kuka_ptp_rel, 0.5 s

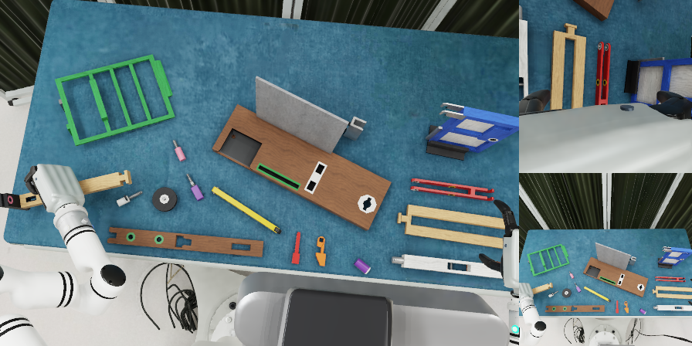R joints 4 -65 2 -92 -88 88 -3, 335 -416 195, 51 30 -81, 84 2 54, 103, tips -7 43 132, -7 162 139, -15 90 84, -33 89 79, -52 94 76. L joints -32 -86 -9 -103 12 96 91, 327 484 85, -16 59 -79, 95 31 4, 28, tips -7 68 135, -5 119 142, 6 84 87, 23 85 82, 42 91 79. Camera 202 15 1118, 21 2 -98, 10 -99 0

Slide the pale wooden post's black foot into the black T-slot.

R: GRIP(102.4)
L: PTP_REL {A1 1.60, A2 6.83, A3 1.36, A4 -9.13, A5 9.60, A6 -3.90, A7 -6.21}
L: GRIP(0.0)
